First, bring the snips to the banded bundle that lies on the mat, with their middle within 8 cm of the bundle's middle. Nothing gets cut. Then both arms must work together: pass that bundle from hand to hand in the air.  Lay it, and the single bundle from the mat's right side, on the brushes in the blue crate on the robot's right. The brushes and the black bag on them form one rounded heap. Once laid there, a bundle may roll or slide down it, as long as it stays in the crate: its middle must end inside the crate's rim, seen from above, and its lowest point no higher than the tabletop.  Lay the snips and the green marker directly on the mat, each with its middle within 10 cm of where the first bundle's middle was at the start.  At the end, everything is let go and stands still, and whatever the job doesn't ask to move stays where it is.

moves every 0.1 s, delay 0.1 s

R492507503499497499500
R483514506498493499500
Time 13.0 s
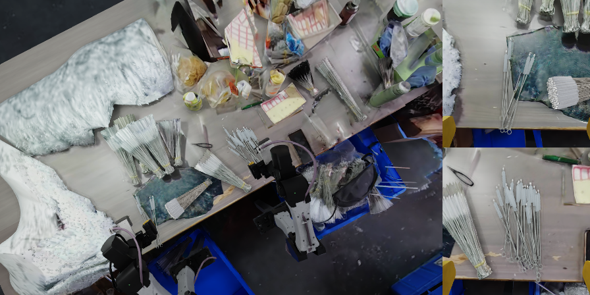C584 R538762272476587542586500550094 L417766206477589539587501549094

R469526511497488498491
R460535514495484497491
R450544515494479496488
R444549517493476495492
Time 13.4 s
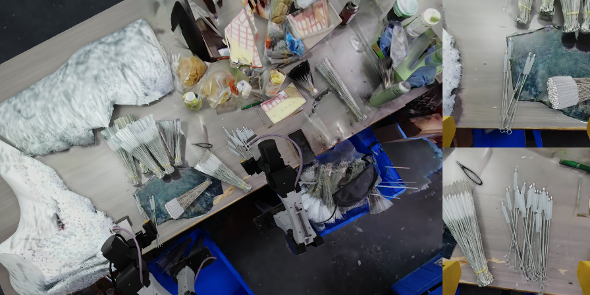C584 R530768275473589538581499559086 L417766206477589539587501549094

R439552516492473495488
R438553516492472496492
R437551517493471497488
R435544519494471498492
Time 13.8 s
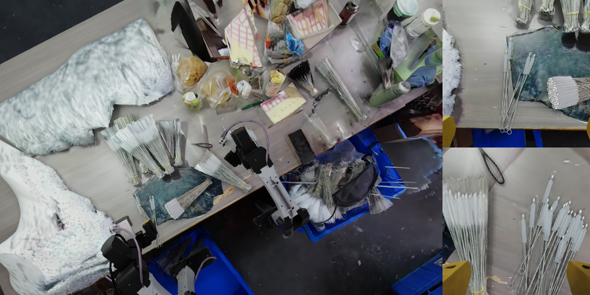C584 R509790283473594518560502580068 L417766206477589539587501549094

R433540520496470500489
R433540519496470500492
R440537516495473500490
R446534513495475500494
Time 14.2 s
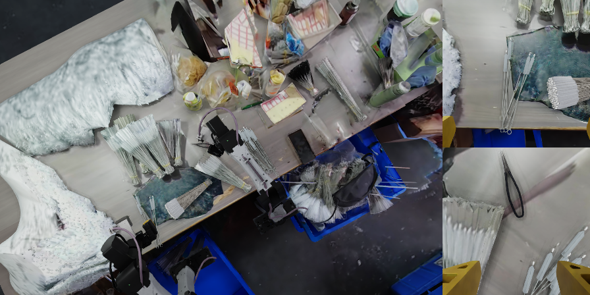C584 R489806290474597502535507593053 L417766206477589539587501549094

R457524510497481502494
R465518508499484503500
R477507503499490503500
R485501501500494503500
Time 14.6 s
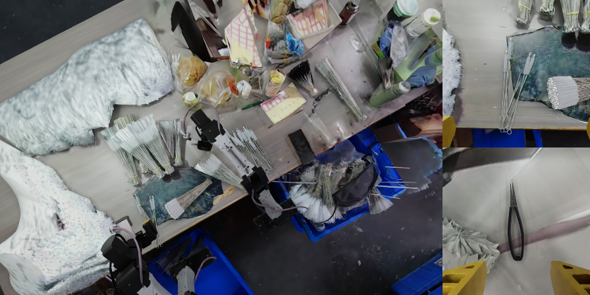C584 R477816295476597493517511598046 L417766206477589539587501549094

R491498498500496503500
R492498498500497503500
R493499497499498502500
R494499496
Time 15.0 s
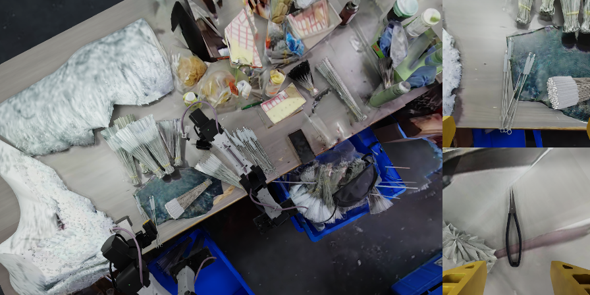C584 R476817295476597493514511598046 L417766206477589539587501549094

R494500497
R496501498
R498501499
hold
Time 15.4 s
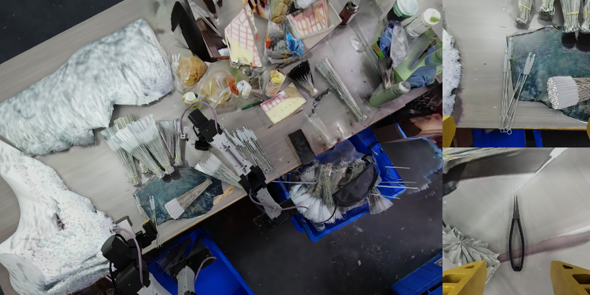C584 R474816295474596492513511599046 L417766206477589539587501549094

hold
hold
R499508499499500499493
R497517498498499498493
R495530495497499496488
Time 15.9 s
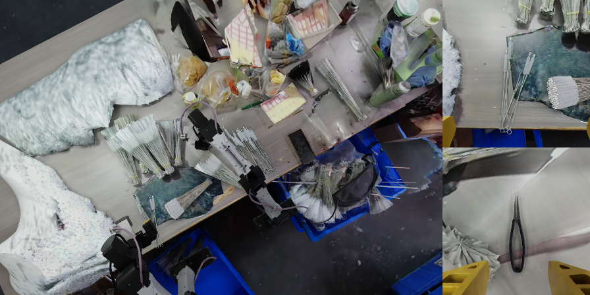C584 R474817295475596491513512598041 L417766206477589539587501549094

R494539494496499495491
R494540494497500496494
R497540494498501497500
R500531495498502497500
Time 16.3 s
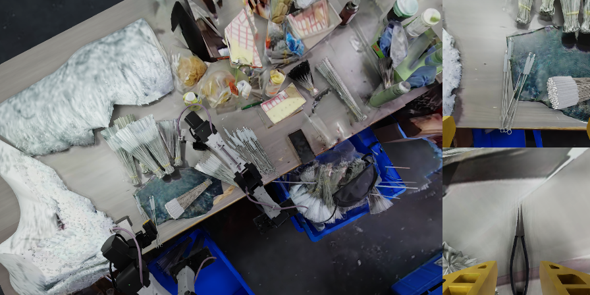C584 R471827293477597489510514598030 L417766206477589539587501549094

R502523495498502497500
R501518497499502498500
R501519497499502498500
R503516496499502497500
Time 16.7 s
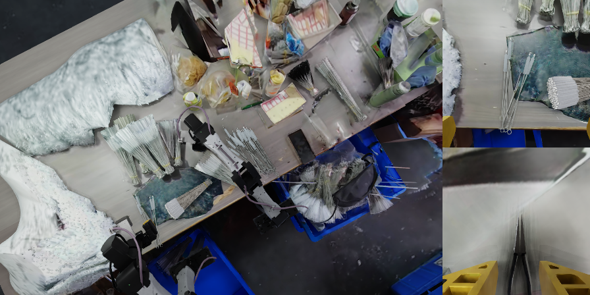C584 R469833293477597488510515598029 L417766206477589539587501549094

R503512497499502497500
R504509498499502498500
R504508499499502498500
R504508499499502498500
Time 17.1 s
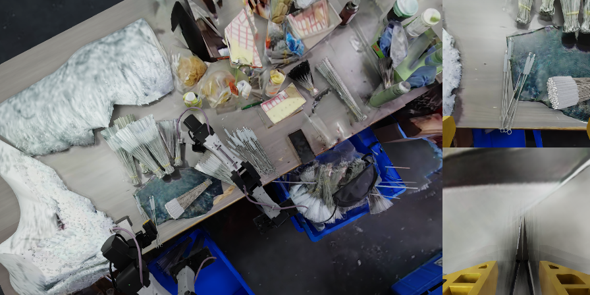C584 R469835292478597488510515598029 L417766206477589539587501549094

R504508499499502498500
R504507499499502498471
R503505500500502498471
R502502501500501499488
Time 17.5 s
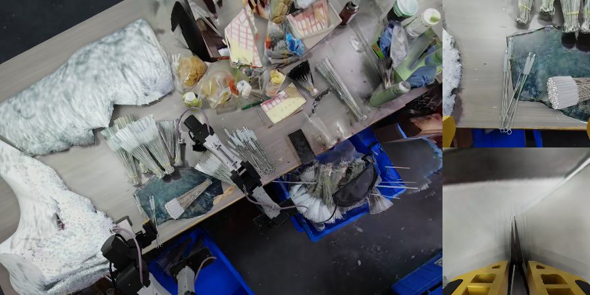C584 R470836291478597487511516598012 L417766206477589539587501549094

R502502501501500499488
R502502501501500499488
R502502501
R502502501
R502502501
R502502501
R502502501
R502502501
R502502501
R502502501
R502502501
R502502501
R502502501
R502502501
R502502501
R502493502
R502484504501500501490
R500469505502499502490
